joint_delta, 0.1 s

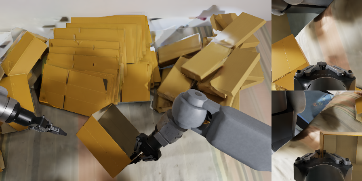R joints 2 59 -57 102 17 -1 -69, 274 67 156, -42 48 -77, 54 81 22, 3. L joints 110 51 1 -103 48 -14 -58, 310 303 169, 2 -71 -70, 5 70 -71, 0. Camera 101 6 995, 46 11 -88, 23 -97 0

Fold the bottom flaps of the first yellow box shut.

R527541465516436470489497 L527547465479500502574500
